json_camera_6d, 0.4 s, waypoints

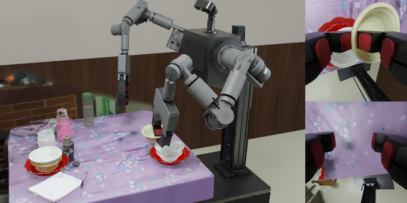R -177 8 2082, -3 100 2, 10 -2 99, 106. L 33 190 1700, -11 68 72, -28 -72 64, 2. Camera 881, 0 -94 -34
{"right": {"position": [-0.177, 0.008, 2.082], "rotation": [-0.995, -0.031, 0.098, 0.099, -0.016, 0.995], "gripper": 0.106}, "left": {"position": [0.033, 0.190, 1.700], "rotation": [-0.954, 0.132, -0.270, -0.280, -0.716, 0.639], "gripper": 0.002}}

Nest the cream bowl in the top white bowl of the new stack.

{"right": {"position": [-0.177, 0.008, 2.082], "rotation": [-0.995, -0.031, 0.098, 0.099, -0.016, 0.995], "gripper": 0.106}, "left": {"position": [0.094, 0.204, 1.661], "rotation": [-0.991, 0.021, -0.134, -0.113, -0.678, 0.727], "gripper": 0.000}}
